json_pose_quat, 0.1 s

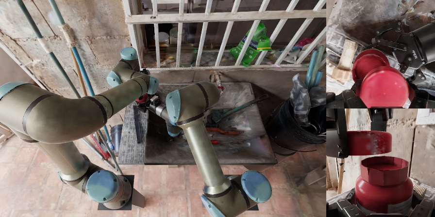R 556 210 40, 66 72 -22, 74 -67 0, 85. L 526 216 120, 0 0 -100, -92 -39 0, 74. Camera -99 43 947, 53 2 -85, 0 -100 -2
{"right": {"position": [0.556, 0.210, 0.040], "rotation": [0.252, -0.714, -0.315, -0.572], "gripper": 0.085}, "left": {"position": [0.526, 0.216, 0.120], "rotation": [0.002, 0.832, -0.554, -0.001], "gripper": 0.074}}

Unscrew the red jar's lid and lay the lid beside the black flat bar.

{"right": {"position": [0.551, 0.207, 0.040], "rotation": [0.254, -0.714, -0.317, -0.571], "gripper": 0.088}, "left": {"position": [0.464, 0.226, 0.124], "rotation": [0.002, 0.832, -0.555, 0.000], "gripper": 0.034}}
